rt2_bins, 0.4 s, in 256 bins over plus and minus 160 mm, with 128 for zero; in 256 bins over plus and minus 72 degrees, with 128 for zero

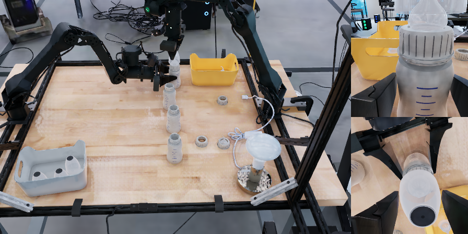R 205 -106 151, -2 -2 -100, 97 -25 -1, 41. L 205 -106 59, 4 -99 -10, -100 -4 0, 46. Camera -873 -73 813, 74 -3 -68, -3 -100 1

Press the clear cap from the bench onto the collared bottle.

0 128 128 127 128 128 128 255 128 128 128 128 128 128 254
